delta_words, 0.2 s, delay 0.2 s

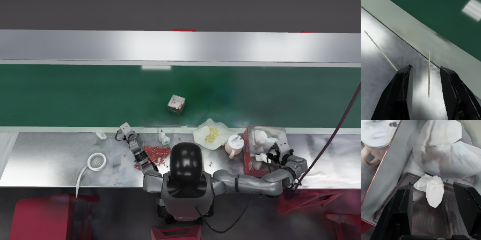R 461 992 353, -21 79 57, 94 1 34, 44. L -293 1146 519, -45 70 56, 78 0 63, 29. Camera 1167, 1 88 47, 100 -1 0

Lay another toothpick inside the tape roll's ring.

R right 0 open 1 L right 4 up 1 away 3 cw 1 open 1
